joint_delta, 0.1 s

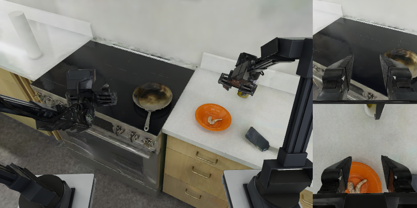R joints 1 23 25 -66 22 93, 470 -356 157, 48 -34 -81, -57 -82 0, 55. L joints -36 -12 67 -46 -50 26, 344 199 314, 97 -1 -25, 0 -100 1, 47. Camera -199 24 795, 68 -3 -73, -3 -100 1

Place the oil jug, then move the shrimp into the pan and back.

R541498516571523480501 L462588462501466467499
